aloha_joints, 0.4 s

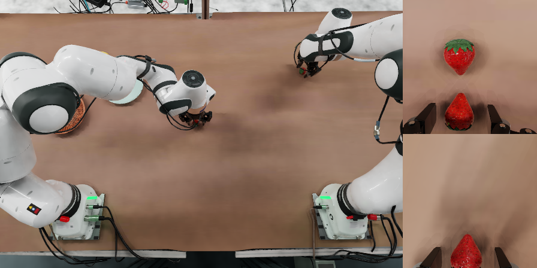R joints 6 33 -2 -112 4 145 68, 616 -474 18, 0 0 -100, -91 -42 0, 60. L joints -30 32 -24 -117 22 145 -70, 343 48 19, 0 0 -100, 0 -100 0, 60. Camera -81 16 1024, 35 1 -94, 0 -100 -1
[-0.530, 0.564, -0.410, -2.050, 0.389, 2.538, -1.229, 0.67, 0.112, 0.572, -0.037, -1.953, 0.066, 2.538, 1.184, 0.68]

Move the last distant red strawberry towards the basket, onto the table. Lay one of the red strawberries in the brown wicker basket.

[-0.529, 0.561, -0.411, -2.057, 0.388, 2.542, -1.228, 0.62, 0.111, 0.569, -0.037, -1.954, 0.066, 2.538, 1.184, 0.63]
